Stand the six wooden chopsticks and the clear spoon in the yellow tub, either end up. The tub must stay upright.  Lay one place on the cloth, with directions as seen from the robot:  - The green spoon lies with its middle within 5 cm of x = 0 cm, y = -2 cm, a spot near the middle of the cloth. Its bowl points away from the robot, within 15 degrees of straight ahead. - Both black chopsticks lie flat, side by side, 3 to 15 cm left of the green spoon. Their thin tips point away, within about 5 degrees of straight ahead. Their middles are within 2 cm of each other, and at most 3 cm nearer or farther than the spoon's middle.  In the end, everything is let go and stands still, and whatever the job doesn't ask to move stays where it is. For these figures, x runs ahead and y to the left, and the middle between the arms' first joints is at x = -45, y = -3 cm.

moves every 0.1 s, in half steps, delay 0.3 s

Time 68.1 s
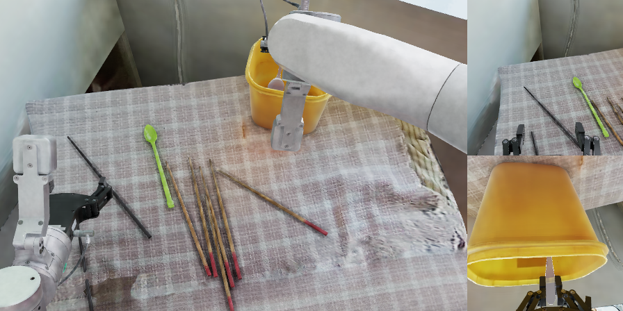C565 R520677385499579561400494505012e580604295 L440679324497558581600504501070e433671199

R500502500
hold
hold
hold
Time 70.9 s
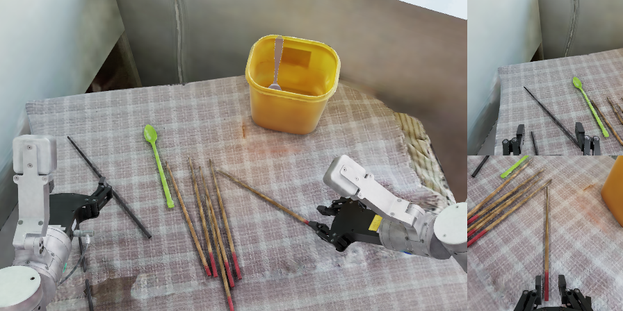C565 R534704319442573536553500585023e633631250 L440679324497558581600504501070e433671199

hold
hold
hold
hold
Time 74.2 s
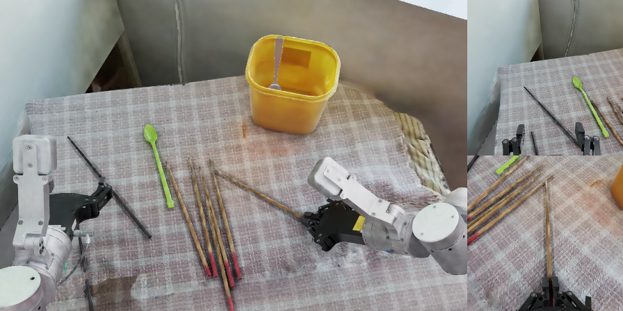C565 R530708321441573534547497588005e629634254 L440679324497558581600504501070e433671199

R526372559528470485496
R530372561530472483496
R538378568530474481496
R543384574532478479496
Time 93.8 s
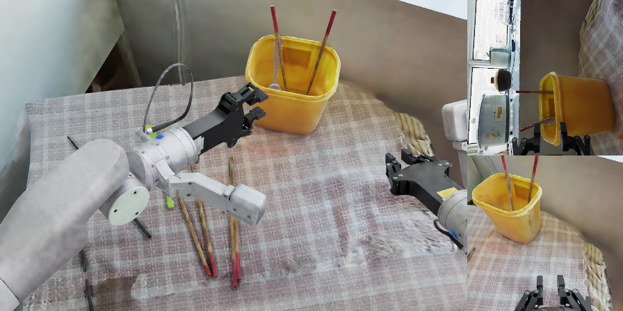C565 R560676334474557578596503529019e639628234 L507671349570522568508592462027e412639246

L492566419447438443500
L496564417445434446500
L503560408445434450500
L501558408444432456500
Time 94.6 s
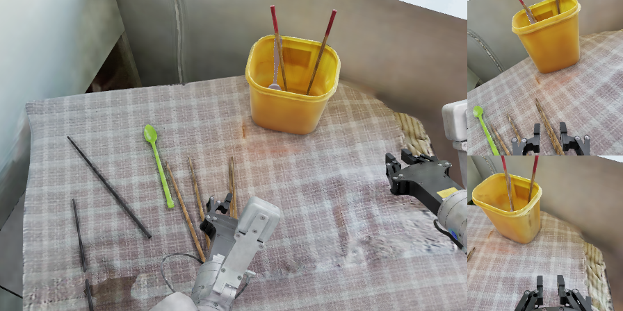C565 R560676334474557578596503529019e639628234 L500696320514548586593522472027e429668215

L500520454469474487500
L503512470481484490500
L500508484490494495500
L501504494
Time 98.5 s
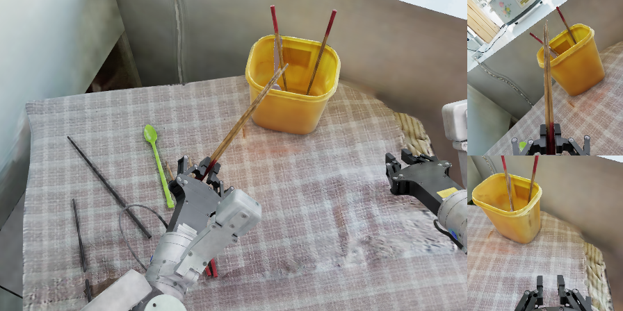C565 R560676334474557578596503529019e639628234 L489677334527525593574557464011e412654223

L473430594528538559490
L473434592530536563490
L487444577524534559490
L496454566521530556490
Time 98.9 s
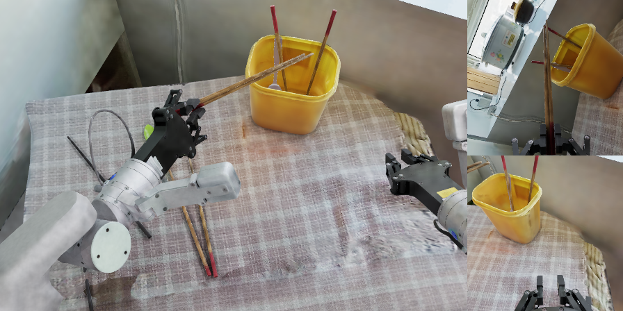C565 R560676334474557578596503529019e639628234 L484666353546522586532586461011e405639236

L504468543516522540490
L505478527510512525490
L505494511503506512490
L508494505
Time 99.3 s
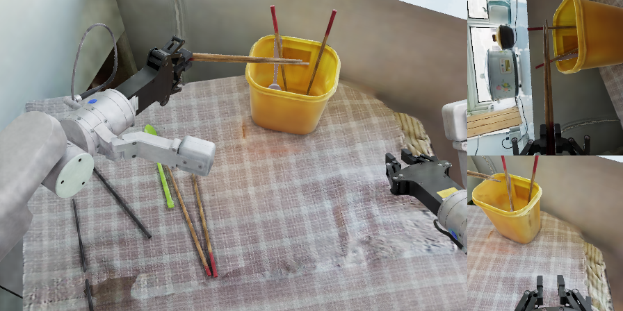C565 R560676334474557578596503529019e639628234 L481657367555530578485595474011e406629247

L506498501
L506498499
L506498499
L506498499
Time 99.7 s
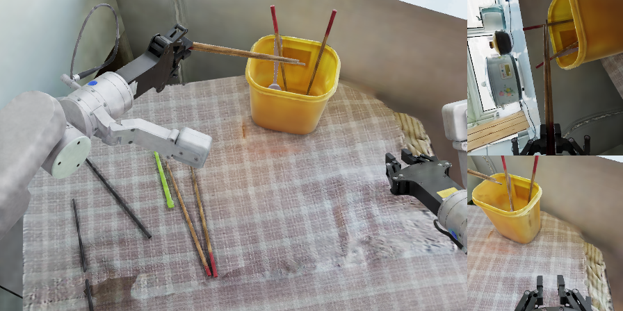C565 R560676334474557578596503529019e639628234 L481656370555533577477594477011e407626250

L506498499
L504498498
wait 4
L505496507503506508490
L509492515506512519490
L521496530510522539490
L534500541513530555490
L560504544512534563490
L577510540512536565490
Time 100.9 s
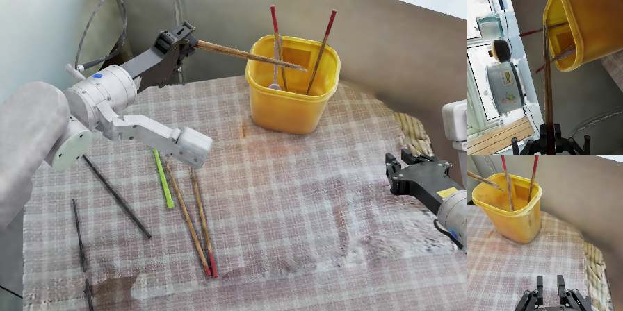C565 R560676334474557578596503529019e639628234 L483656371557537573464592482011e410624253

L598516530510538563490
L602522524510538563490
L603522514508534559490
L598520507507528553490
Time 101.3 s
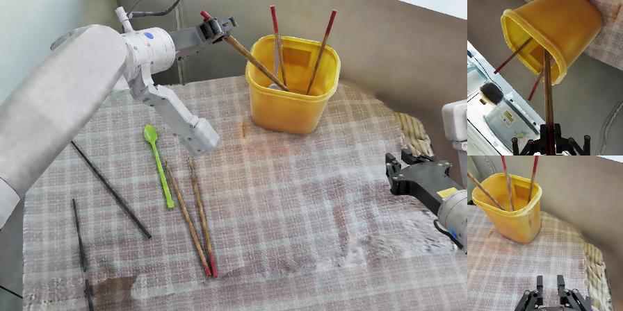C565 R560676334474557578596503529019e639628234 L496659378554557562425566504011e424615267

L578516502506522541490
L564512498505516531490
L536508501504508520490
L526504501503506512490
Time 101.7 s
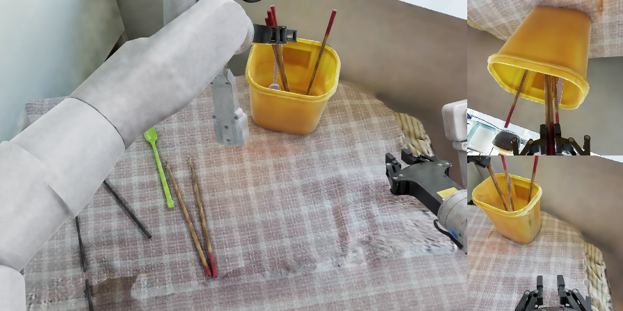C565 R560676334474557578596503529019e639628234 L516664380540574554409531527011e448607278

L508502503501502506490
hold
hold
hold
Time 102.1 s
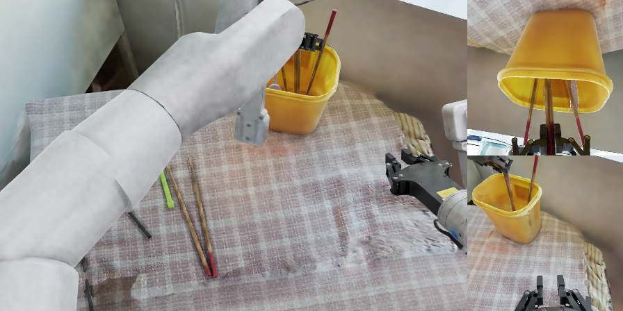C565 R560676334474557578596503529019e639628234 L524666380534577553407517534011e459605279

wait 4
L500500500500500500527
L500502500500500500527
L500502500500500500521
L500502500500500500505
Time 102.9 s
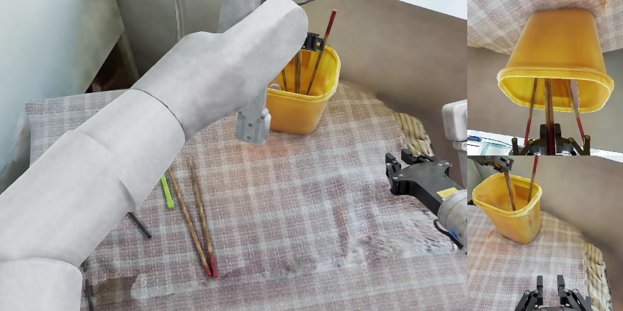C565 R560676334474557578596503529019e639628234 L524666380534578553407517534015e460605279

L497500492497498490500
L495498485494498479500
L483494468484490456500
L475492451478484436500
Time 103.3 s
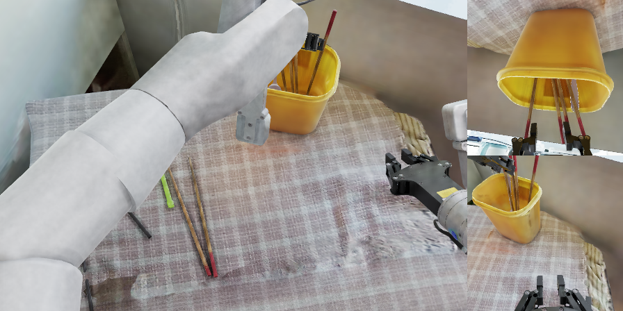C565 R560676334474557578596503529019e639628234 L524666380534577553407518533036e458606279

L456496435471474421500
L451500421466468412500
L450516419464462414500
L449528421462456416500
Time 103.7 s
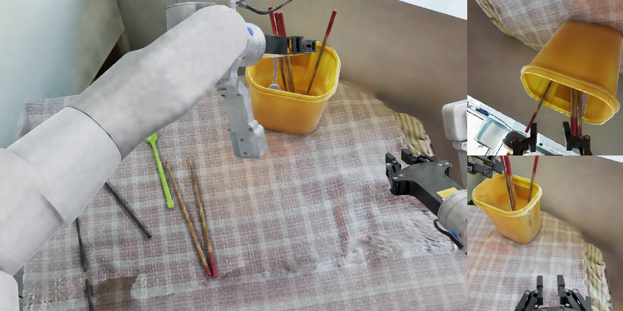C565 R560676334474557578596503529019e639628234 L521663372556567549418554521036e441611275

L456546419458452420500
L459558422455450423500
L465570422455446429500
L467576424454442431500
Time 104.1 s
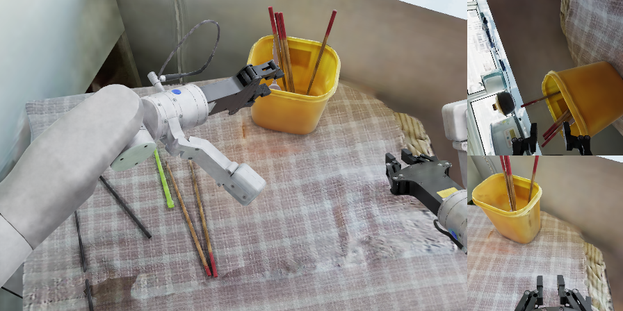C565 R560676334474557578596503529019e639628234 L510666356574533558475594478036e416631255

L471574421454440433500
L471574421454436437500
L472568417453432441500
L476566411453430443500
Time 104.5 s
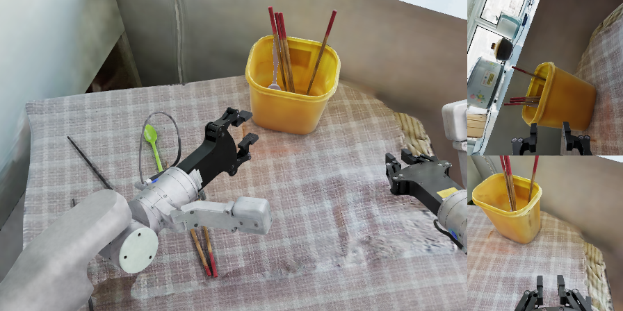C565 R560676334474557578596503529019e639628234 L503679343557520580539579453036e412648236

L481560408453430447500
L481556406452428451500
L481548408450428455500
L481548408448430455500
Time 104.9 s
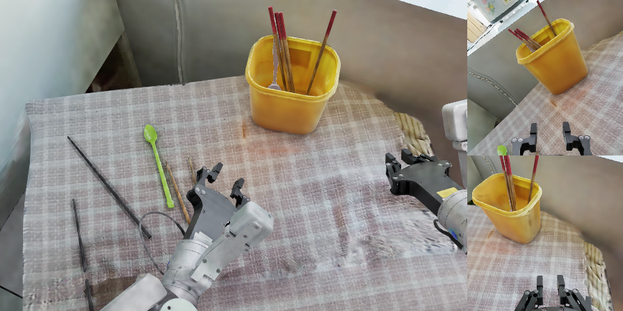C565 R560676334474557578596503529019e639628234 L496690329524530592582545464036e419661220

L481536422457442464500
L482530432462452472500
L488520455474468481500e597506453
L495512471483480486500e572500467
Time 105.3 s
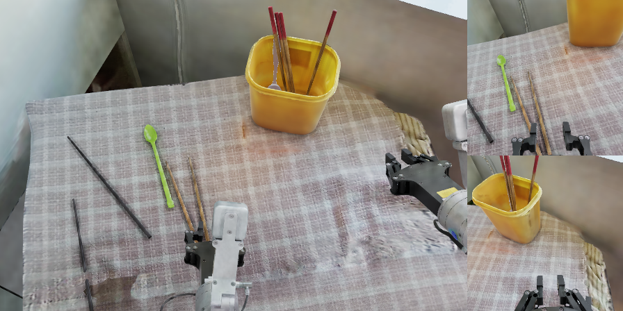C565 R560676334474557578596503529019e639628234 L490701309490562578599507507036e444674202

L494506483493490493500
L499502494
hold
hold
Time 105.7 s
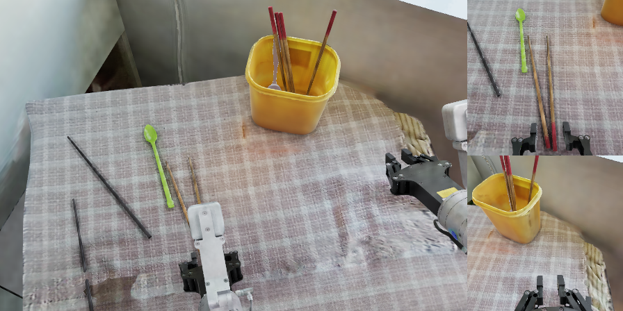C565 R560676334474557578596503529019e639628234 L488704303484573567597500523036e459676194

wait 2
L495510510
L492522519498498502500
L490528521
L496526518
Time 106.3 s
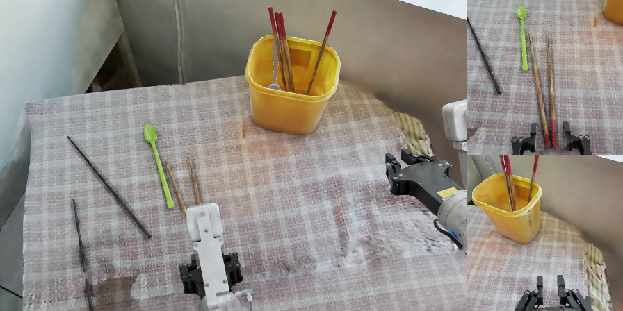C565 R560676334474557578596503529019e639628234 L489705303485573567597500523036e460676194

L497520510
L496514504
L496506502
L498502502
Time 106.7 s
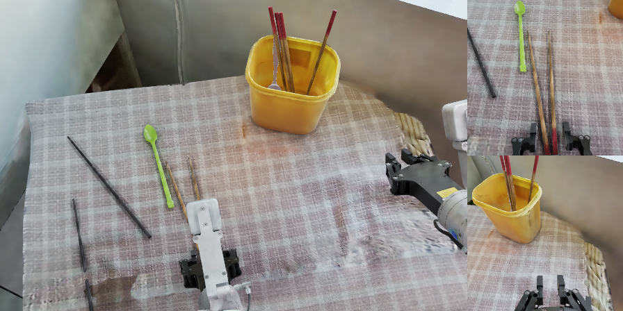C565 R560676334474557578596503529019e639628234 L488710306484574566597500524036e459676196

hold
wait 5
L498502500500500500463
L498502500500500500463
L498502500500500500476
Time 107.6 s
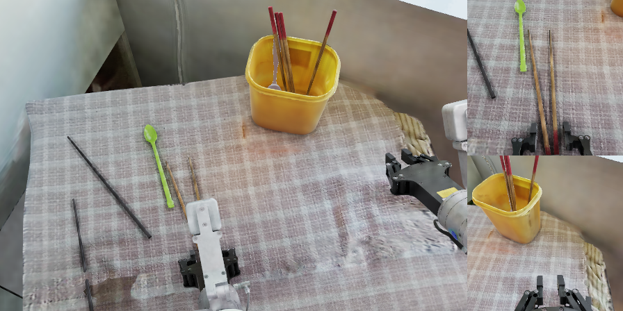C565 R560676334474557578596503529019e639628234 L487711306483573566597500524036e459676197

L500500500500500500490
L500500500500500500490
L500500500500500500490
L499488506506504503490
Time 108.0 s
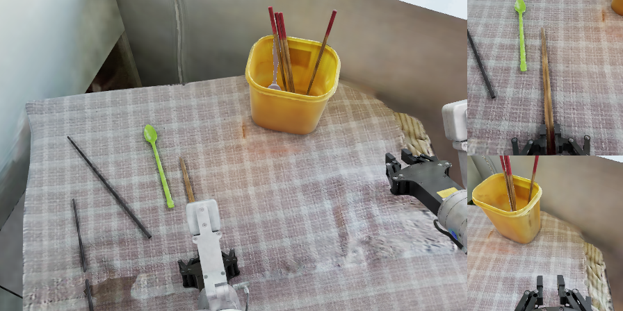C565 R560676334474557578596503529019e639628234 L487711306483573566597501524011e458676197

L499476512511510507490
L497446532523524516490
L497422552534536523490
L491408571543546534490
L488406583546554541490
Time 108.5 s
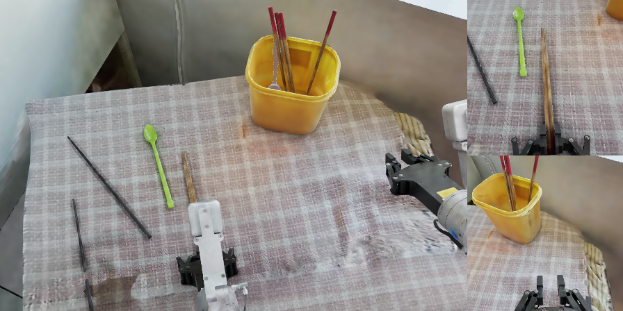C565 R560676334474557578596503529019e639628234 L487707309485567573599505515011e450675199

L481412593544556546490
L474418598541554550490
L474424600537554552490
L474426602535554554490
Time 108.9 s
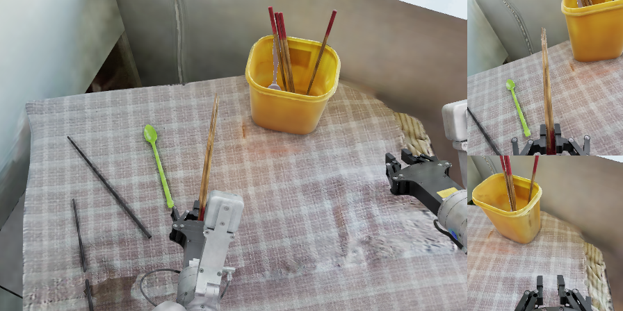C565 R560676334474557578596503529019e639628234 L485689325503539592593532484011e428667211

L474424600533554555490
L476424598529552557490
L481420591528550563490
L486420585528548565490
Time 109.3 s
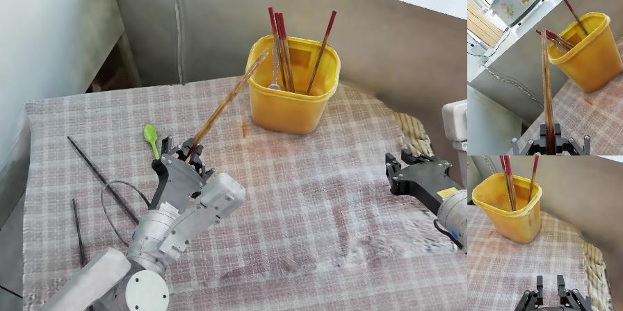C565 R560676334474557578596503529019e639628234 L482676345531522592562569462011e410651226

L491432571524542563490
L496444562520538560490
L508462541514528542490
L507474529510516525490
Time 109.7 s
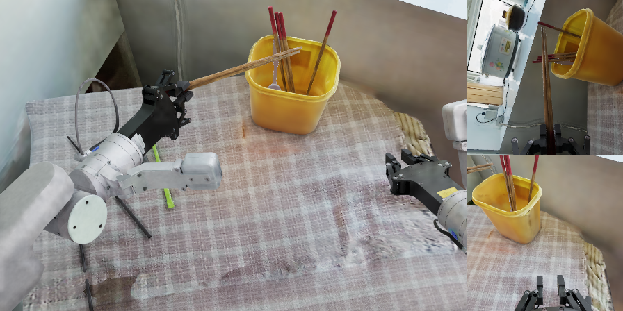C565 R560676334474557578596503529019e639628234 L480664359551525582516591462011e405637238

L509492511503508512490
L508494503
L508498499
L508500499
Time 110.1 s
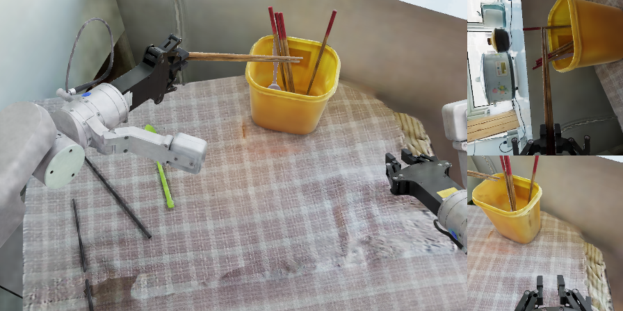C565 R560676334474557578596503529019e639628234 L480658367556534575483594471011e406630247

L508498499
L506498497
L506498497
L506498499
L506498499
L506498497
L506498497
L506498499
L506498499
L506498497
L506498497
L506498499
L506498499
L506498497
L506498497
L506498499
L506498499
L506498497
L506498497
L506498499
L506498499
L514496503503506508490
L517494508504512518490
L532492523508524539490
L541494538511534555490
L562494542510538561490
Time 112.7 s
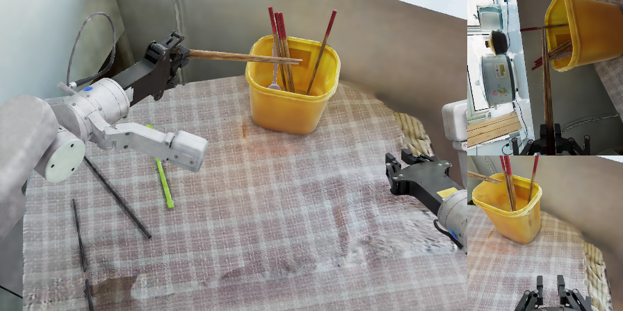C565 R560676334474557578596503529019e639628234 L481658368557537573476593472011e409627251

L576500542510538565490
L597508532510540565490
L606512524510540565490
L607514514508536559490
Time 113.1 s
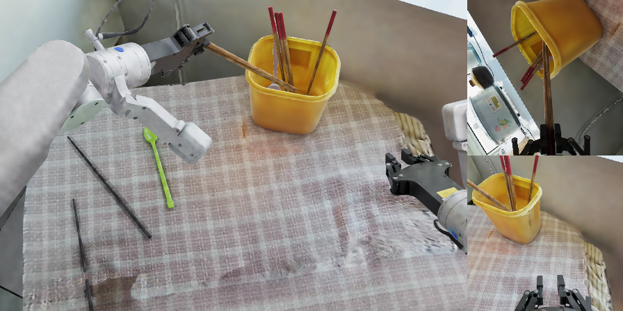C565 R560676334474557578596503529019e639628234 L489660374554555563437577487011e418620262

L604512510507532553490
L586512502504524543490
L572508499505518533490
L546506498504510522490
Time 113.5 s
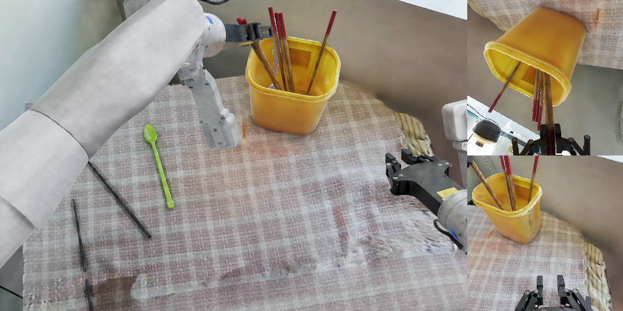C565 R560676334474557578596503529019e639628234 L507664379540574554410541512011e440610275

L532502497503506512490
L514500497501504506490
L506500497
L504500498
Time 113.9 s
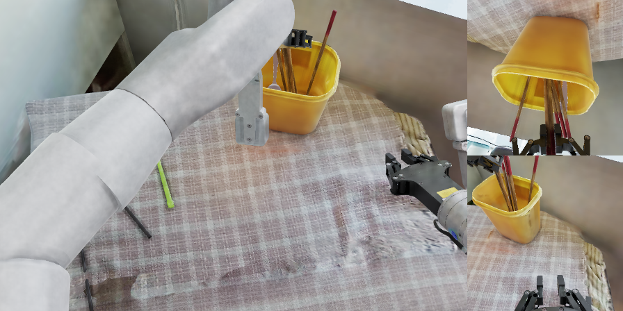C565 R560676334474557578596503529019e639628234 L520666379529580552405520522011e457606279

L506500499
L506500499
L506500497
L506500497
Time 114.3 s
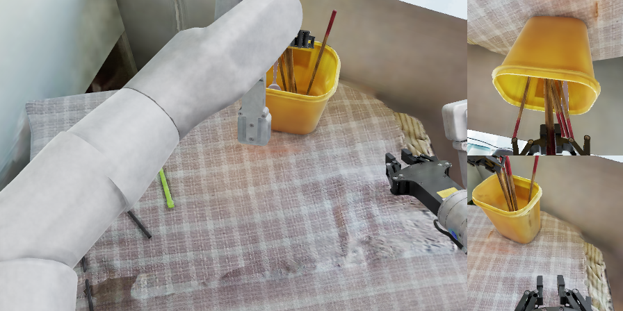C565 R560676334474557578596503529019e639628234 L520666379529580552405519523011e459606279

L506500497
L506500497
L506500497
L506500497
L506500497
L504500498
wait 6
L500500500500500500516
L500502500500500500516
L500502500500500500512
L500502500
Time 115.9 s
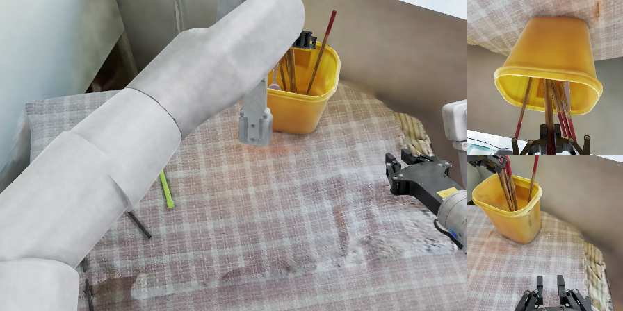C565 R560676334474557578596503529019e639628234 L520666379529580552405519524012e459606279

L494500497497496490500
L486498497496494480500
L462500494492486457500
L449500491488480437500
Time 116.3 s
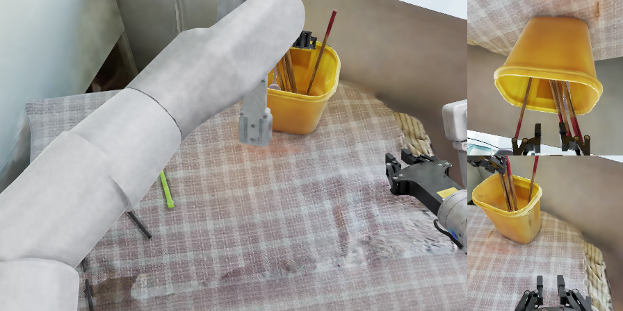C565 R560676334474557578596503529019e639628234 L521666379530580552405520523025e457606279

L425508487485468422500
L416514480484460414500
L415530470482456416500
L419540466480452418500
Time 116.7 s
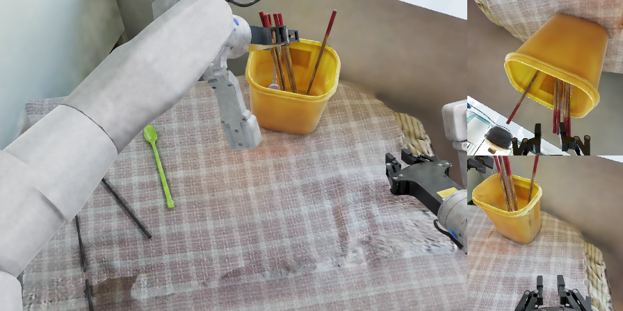C565 R560676334474557578596503529019e639628234 L512664378554565554421561507025e438615273

L430550459476450419500
L434558457473448423500
L442564458471444427500
L450570457469442429500
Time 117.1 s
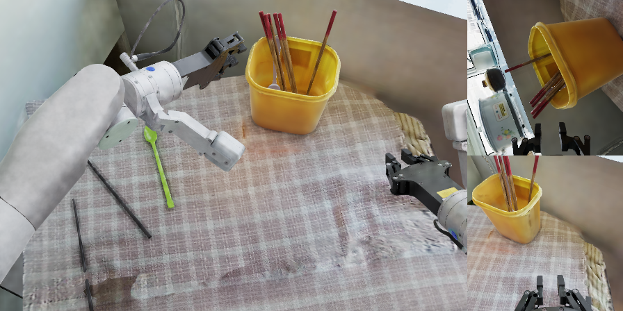C565 R560676334474557578596503529019e639628234 L498667373565537566466592481025e421630260

L456570456469440431500
L456570458468438433500
L462564460468436435500
L466560461466434436500
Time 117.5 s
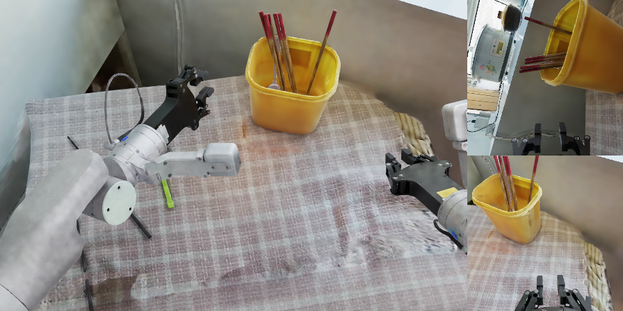C565 R560676334474557578596503529019e639628234 L484680366543520588538584462025e417649242

L468556459466432438500
L468552457466430438500
L470548455464432440500
L470546455463434444500
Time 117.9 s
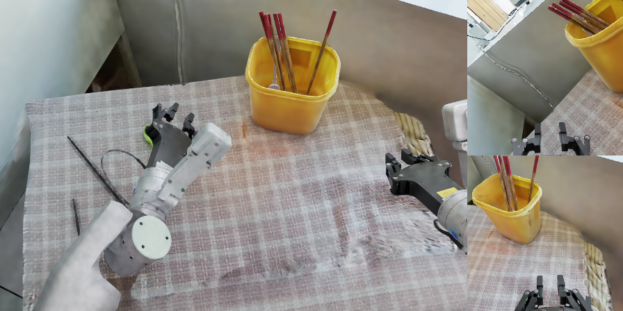C565 R560676334474557578596503529019e639628234 L474692359507530595585548479025e428663231

L476536459468446455500
L481530464472456461500
L486520477481470472500
L493512485488482483500e517498510
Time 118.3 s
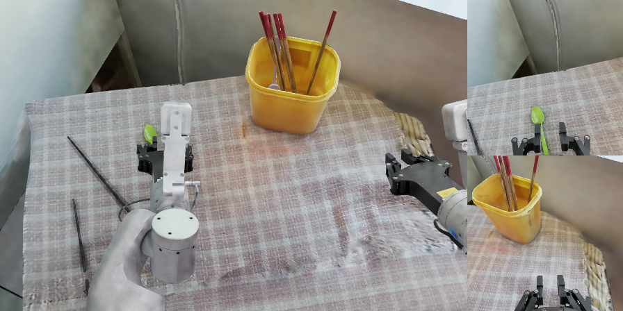C565 R560676334474557578596503529019e639628234 L468701350480556581598511516025e446672226

L495510489493492493500e493498507
L494498501
hold
hold
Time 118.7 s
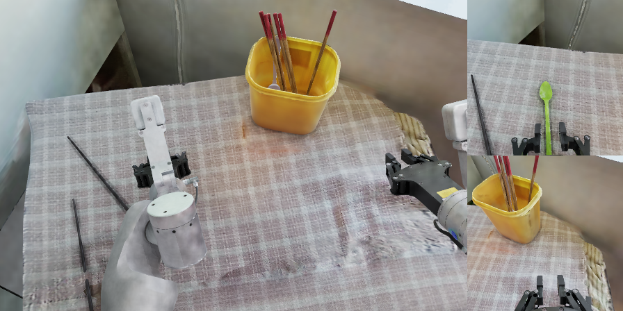C565 R560676334474557578596503529019e639628234 L466704346477567571595500530025e456674226

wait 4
L497512508
L494524516
L492530515
L495528514500498500500
L497522506e479494512
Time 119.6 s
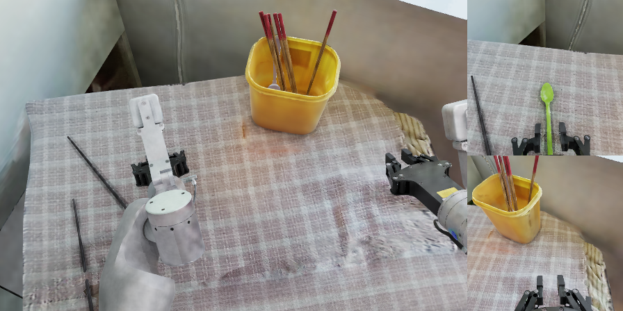C565 R560676334474557578596503529019e639628234 L465706348478567571595500530025e454673228

L500516502e475494510
L496506502
hold
hold
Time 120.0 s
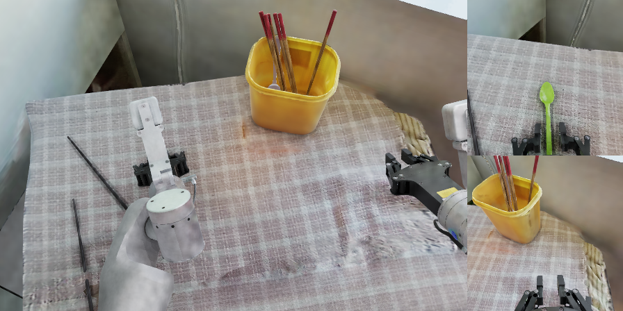C565 R560676334474557578596503529019e639628234 L465711349477567571595499531025e452673229

hold
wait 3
L500502498498500500475
L500502498498500500475
L500502500500500500486
